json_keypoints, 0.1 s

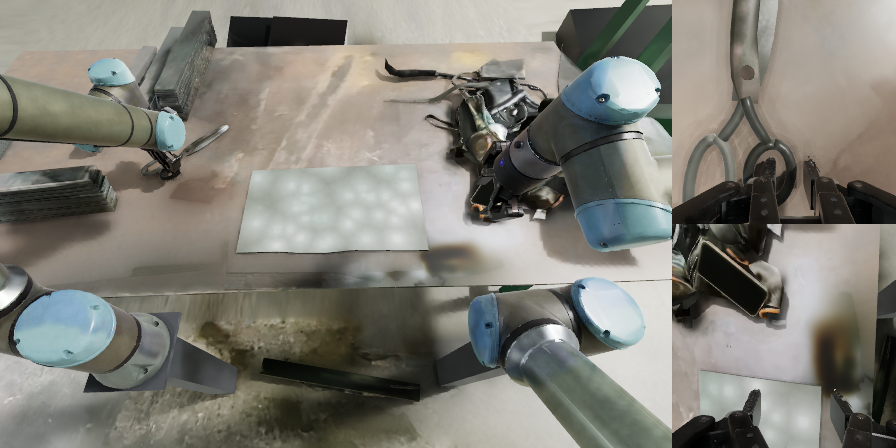R 226 -294 231, 26 -1 -97, -97 1 -26, 60. L 492 466 25, 1 0 -100, -59 -81 -1, 26. Camera -139 6 745, 52 -1 -86, -3 -100 0
{"right": {"points": [194.6, -293.7, 346.5, 264.3, -294.7, 241.0, 187.1, -294.2, 220.3]}, "left": {"points": [491.1, 465.9, 144.8, 478.4, 447.8, 24.6, 505.2, 484.7, 24.9]}}

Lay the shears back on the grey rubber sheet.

{"right": {"points": [194.6, -294.0, 346.7, 264.1, -295.0, 241.1, 187.1, -294.5, 220.5]}, "left": {"points": [501.9, 464.1, 173.3, 486.3, 442.6, 53.1, 518.9, 486.3, 53.4]}}
